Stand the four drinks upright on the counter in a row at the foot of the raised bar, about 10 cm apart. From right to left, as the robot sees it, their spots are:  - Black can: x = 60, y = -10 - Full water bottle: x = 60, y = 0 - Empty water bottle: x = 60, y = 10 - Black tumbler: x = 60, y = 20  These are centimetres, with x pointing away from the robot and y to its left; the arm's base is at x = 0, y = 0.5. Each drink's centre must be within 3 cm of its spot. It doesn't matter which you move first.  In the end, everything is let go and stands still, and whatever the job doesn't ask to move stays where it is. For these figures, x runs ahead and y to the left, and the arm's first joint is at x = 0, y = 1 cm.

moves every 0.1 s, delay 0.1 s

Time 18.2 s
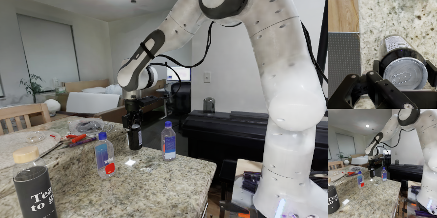C514 R459580448500600500456500410067e543457385

R502500498
R501500498
R502500499
R502500499
R502500499
R502500499
R502500499
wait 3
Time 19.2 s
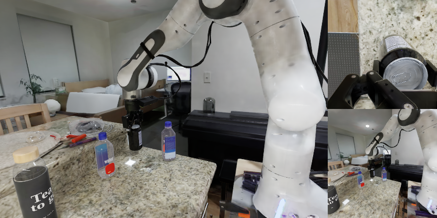C514 R459580447501600499456500410067e544457385

hold
hold
hold
hold
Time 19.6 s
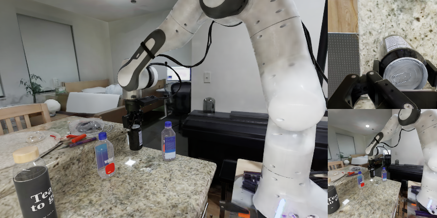C514 R460580447501600499456500410067e544457385

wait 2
R498505502
R496510503
R495513503
R493516504
R493517504
R492517505
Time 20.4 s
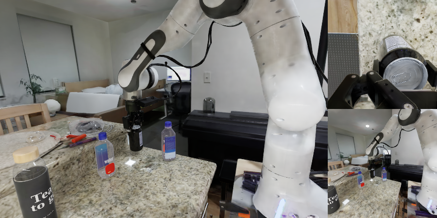C514 R460581447501600499456500410067e544457385

R493515504
R493513504
R493510504501501501520
R493508504501501501520
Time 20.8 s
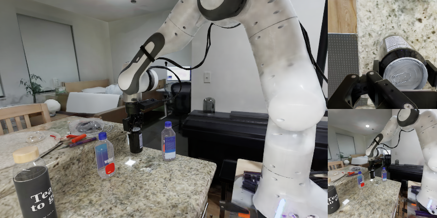C514 R460583447501600499456500410067e543458386

R493507504501501500520
R495507503500501500513
R495508502
R495508502
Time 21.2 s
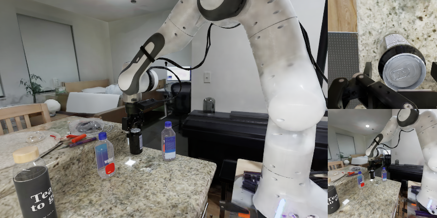C514 R459583447500600500456500410087e542458386

R495508502
R496507502
R496505502
R497502501
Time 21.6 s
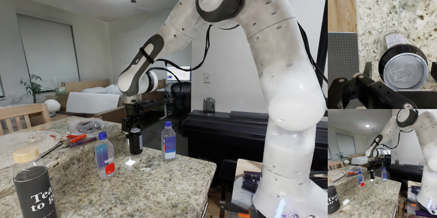C514 R459585448500600500456500410087e542459387

hold
hold
R505494497
R509491496
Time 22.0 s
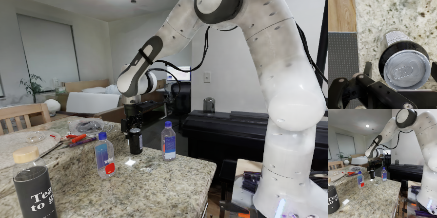C514 R458586448500600500455500410087e541459387

R523478491
R537465486
R556450479
R573439474
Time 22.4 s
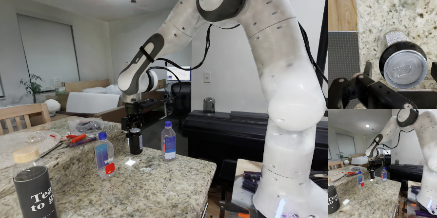C514 R459582448499600500455500411087e544457385

R584434469499499499479
R590434466499498499479
R589442465499497499482
R585451465499497500493
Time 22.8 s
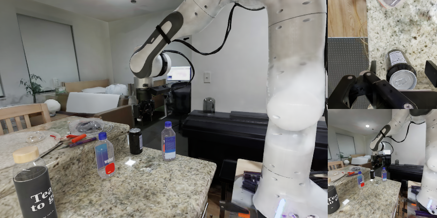C514 R476565443500600500453500412069e560447374

R574464468500496500500
R564475472500496500500
R549486478500496499500
R537493483500496499500
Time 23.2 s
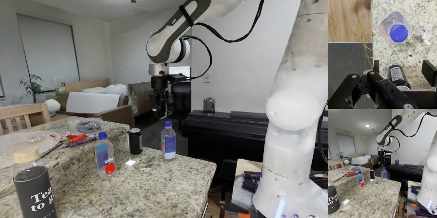C514 R493553437499600500453500412066e576443362

R527498489500496499500
R521500492499496499500
R518501495499497498500
R516500496500497499500
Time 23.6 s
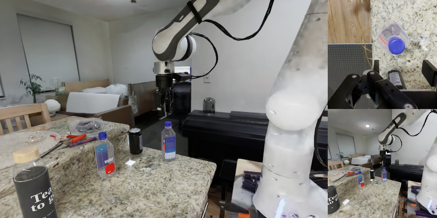C514 R497552434499600500453500412066e581442358

R515499496500497499500
R515499496500497499500
R514499497500497499500
R511498497
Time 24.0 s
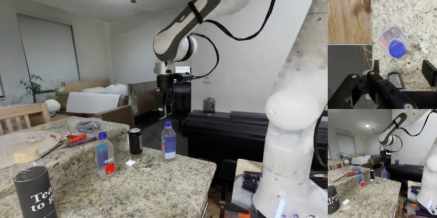C514 R499553434500600500454500411066e581442357

R506498498
R502499499
hold
hold
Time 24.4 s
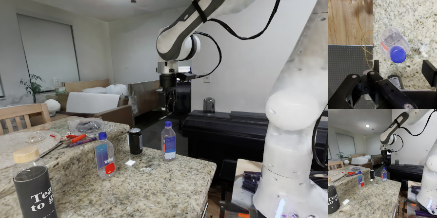C514 R501552433500600500456500410066e583442356

R498501501
R498501501
R498501501
R498501501
R498501501
R498501501
R498501501
R498507499
R498512498
R498523498
R497532498
R496535499
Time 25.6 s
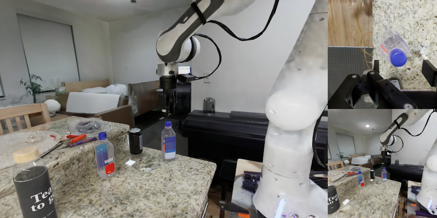C514 R502555432501600499456500410066e582442357

R496535499
R495526500
R495518500
R494509500
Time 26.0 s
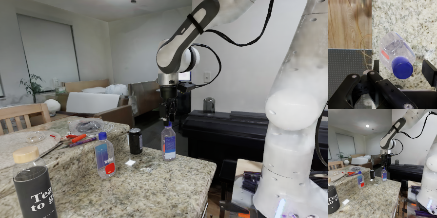C514 R502564432502600499456500410066e579442360

R494504500
R495502499
R495501499
R495501499501500502460
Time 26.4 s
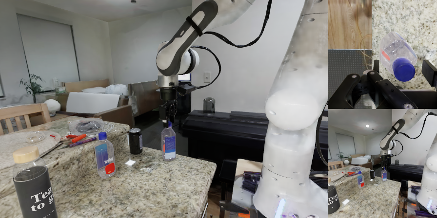C514 R502566433502600499456500410066e578442361

R496501498501500502460
R497501498500500501460
R498501498500500501460
R499500499500501501460
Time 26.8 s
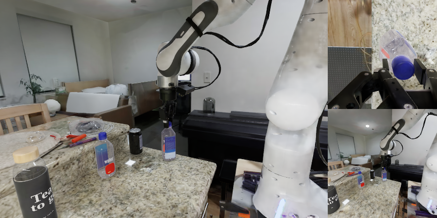C514 R501566433501600500456500410037e578442361

R499500499500501500468
R500500499500501500469
R500500499500501500469
hold
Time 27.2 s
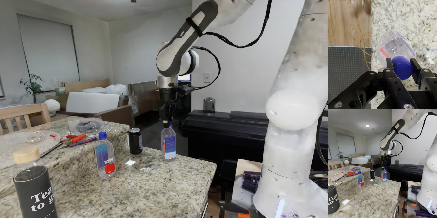C514 R501566432500600500457500410031e578442361

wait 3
R500493499
R500487499
R493478495
R485468490
R469467482
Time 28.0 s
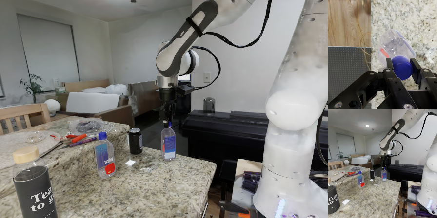C514 R500566432500600500456501410031e578442361

R454469477
R440475476
R432482478
R426488486
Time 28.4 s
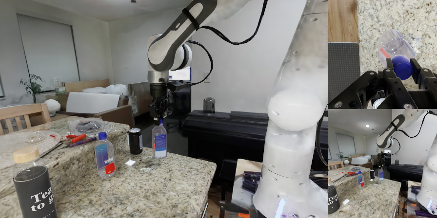C514 R489560424499600502456501410031e576443360

R423492494
R421497504497500498490
R421500511498500498490
R429502516498500497490
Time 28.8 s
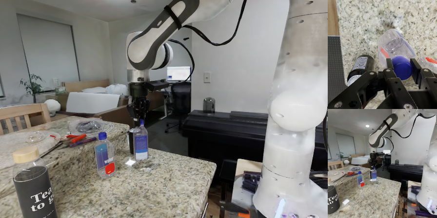C514 R468559420498600501456500410031e566444365

R436504519499501497490
R453502518499500497490
R468499517500500497490
R482495514501500496490
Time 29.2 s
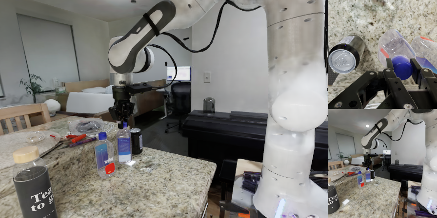C514 R452562422497600499456498410031e553449372

R491492511501500496490
R495490509502499497490
R497489508502499497490
R498490508502499497490
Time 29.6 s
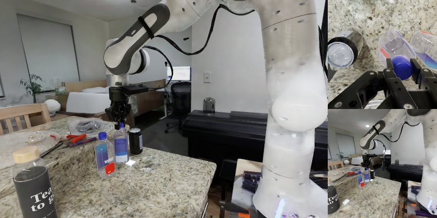C514 R449563423498600499455498411031e550450375

R498490508502499497490
R498492507
R498495505
R499499503
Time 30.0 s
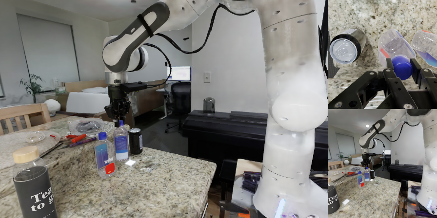C514 R448560424499600500456500410031e550451375

R500502501
R501502501
R501502500
hold
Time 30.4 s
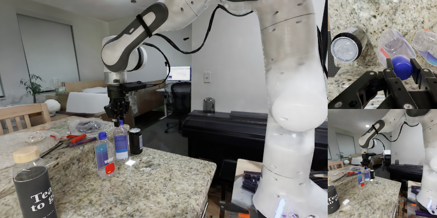C514 R448561425500600500456500410031e549451375

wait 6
R499503501
R498508501
R497512502
R495515502
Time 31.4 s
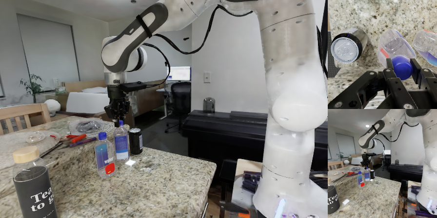C514 R448561425501600500456500410031e549451375

R495516502
R494515503
R495512503
R495509503
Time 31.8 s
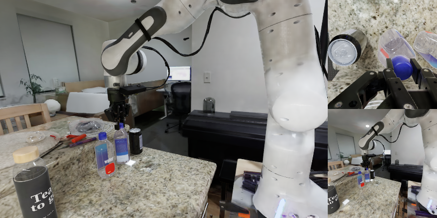C514 R448564425501600500456500410031e547452376

R496506502500500501535
R496505502500500501535
R496504502500500501535
R497505501500500501526
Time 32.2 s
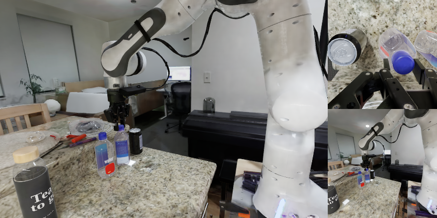C514 R447565425501600500456500410044e547452377

R499508500500500501517
R500508500500500500507
R501508499
R502506499
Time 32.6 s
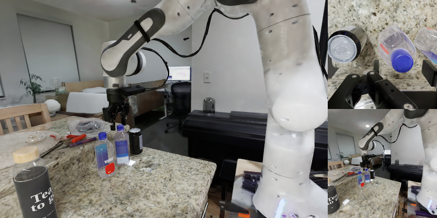C514 R446565426500600500456500410066e546453377

R501503499
hold
R502499499
R502499499
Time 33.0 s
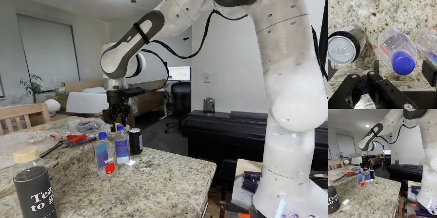C514 R447567426501600500456500410066e546453377

R502499499
R502493499
R501487499
R497470491
R494454482
R486441463
R480434447
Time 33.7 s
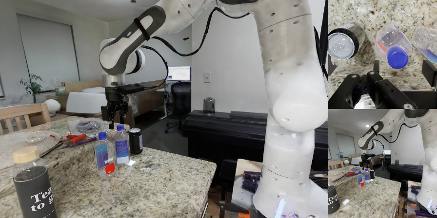C514 R445561424499600501456500410066e547452375

R473440432
R470450425
R468467424
R468481426
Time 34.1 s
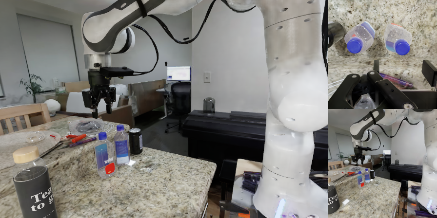C514 R436544404498600501456500410066e550450369

R467491428499501497500
R465497429499501497500
R462500429499501497514
R460501429499501497514
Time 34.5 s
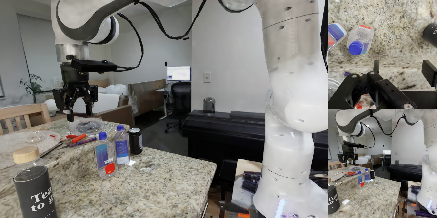C514 R427540381498600501456500410067e546451365

R460501430499500497511
R460500431498500497500
R464500441498501497500
R468499449499501497500
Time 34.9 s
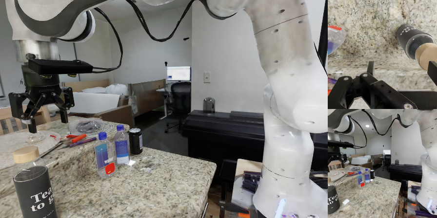C514 R417541358497600501457500410080e538455362

R475499467499501497500
R482499480499501497500
R489499492499501497500
R493498499499501497500
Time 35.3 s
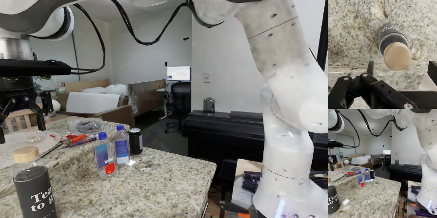C514 R410541346497600501456500410080e531459360

R496498501499500497500
R498498501499500497500
R499498501499500497500
R499498500499500497500
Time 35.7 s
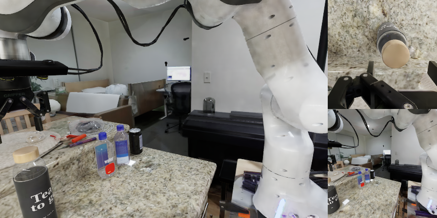C514 R409541346498600501456500410080e530460360

R499499500
hold
hold
hold
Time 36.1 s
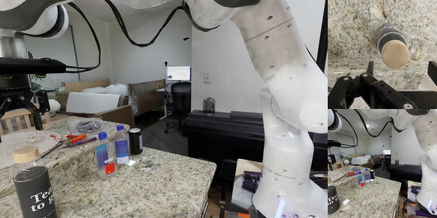C514 R409541346500600500456500410080e529461360

hold
hold
hold
hold
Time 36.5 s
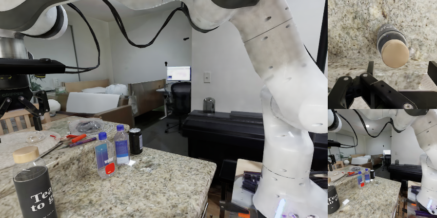C514 R409541346500600500455500410080e528462360

hold
R502505501
R504510502
R504522502
R503533502
R501537501
R500538501
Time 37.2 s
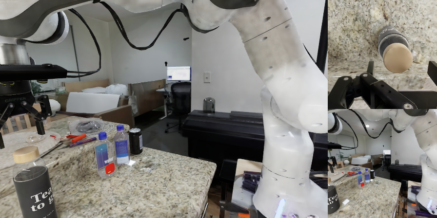C514 R410546347502600500456501410080e528462361

R500528501
R500519501
R499510501
R499505501
